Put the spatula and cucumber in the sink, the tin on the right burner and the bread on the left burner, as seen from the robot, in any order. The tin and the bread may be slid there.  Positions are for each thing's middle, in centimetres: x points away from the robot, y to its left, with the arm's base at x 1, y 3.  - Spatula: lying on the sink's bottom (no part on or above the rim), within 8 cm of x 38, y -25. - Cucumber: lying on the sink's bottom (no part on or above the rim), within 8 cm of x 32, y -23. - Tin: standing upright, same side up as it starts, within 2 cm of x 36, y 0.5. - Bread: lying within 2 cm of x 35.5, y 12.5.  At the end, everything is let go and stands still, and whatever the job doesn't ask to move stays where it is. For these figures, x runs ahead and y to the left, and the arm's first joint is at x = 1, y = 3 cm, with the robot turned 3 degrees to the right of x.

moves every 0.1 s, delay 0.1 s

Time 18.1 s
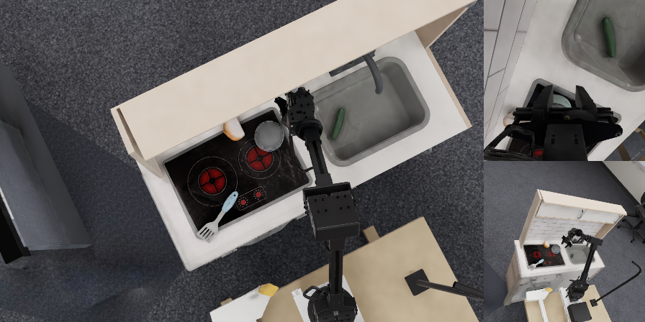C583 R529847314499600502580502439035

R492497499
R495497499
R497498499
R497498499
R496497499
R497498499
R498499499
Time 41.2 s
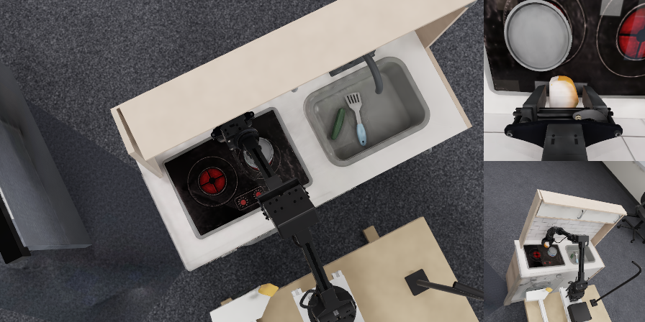C583 R497857310500600501413501452055

hold
R500500500500500501494
R500500500500500500494
R500500500500500500488
R500500499499500500488
R500500500500500500488
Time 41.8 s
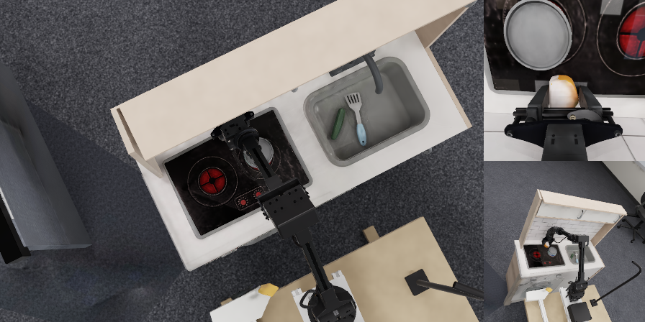C583 R497857310500600501413501452043

R500500500500500500488
R500500500500500500488
R500500500500500500488
R500500500500500500488
R500500500500500500494
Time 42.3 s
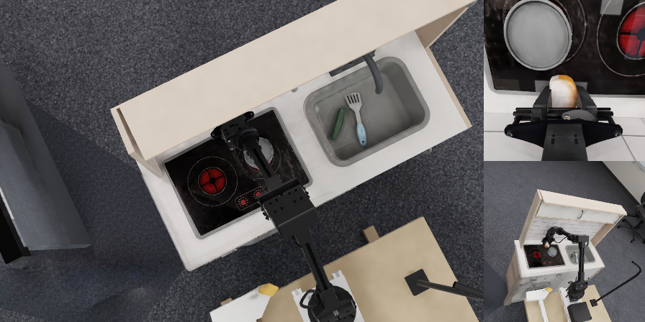C583 R497857310500600501413501452036

R500500499499500500494
R500500500500500500494
R500500500500500500504
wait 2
R500490500
R500480500
R494482487
R488485475501499501500
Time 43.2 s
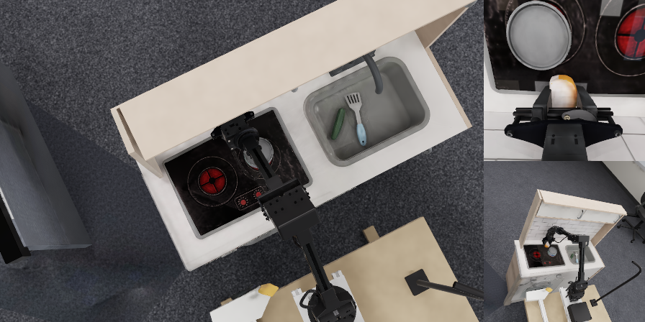C583 R497854309500600501412501452036

R483492465500497501500
R481496464501497500500
R486497477
R487497477501497501500
R488499474
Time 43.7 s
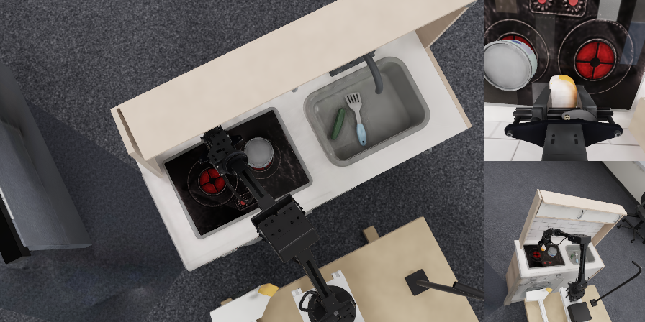C583 R490852295501600500414501449036

R487498473500498500500
R488497479
R491501485501498501500
R494505489
R495506490
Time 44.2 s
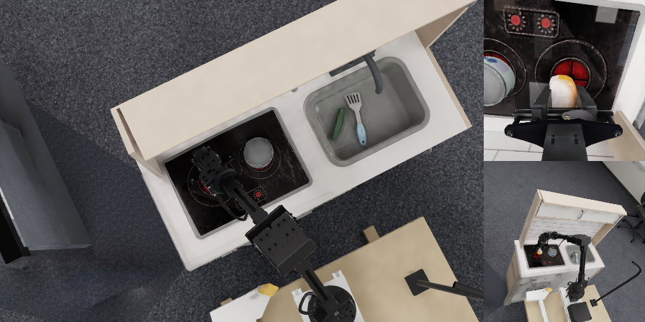C583 R486853285500600500415501447036

R496505491
R497505492500499500500
R498506495
R499507497
R500508498
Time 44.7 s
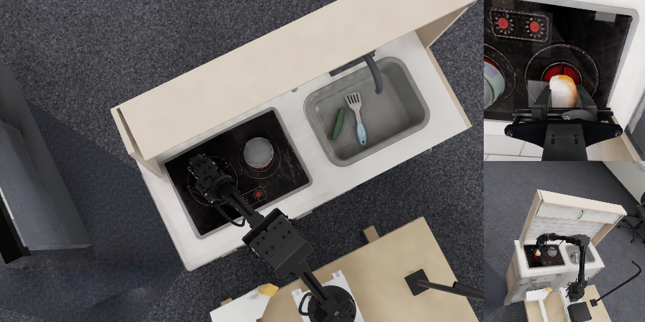C583 R484854283499600502416500446036

R501508498
R501506497
R501503498
R500502498
R500502498
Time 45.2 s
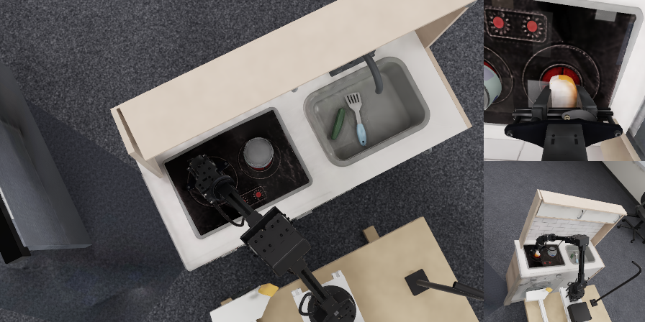C583 R484856283499600502416500446036

R501502499
hold
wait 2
R500500499500500500521
R500500500500500500521
R500500500500500500512
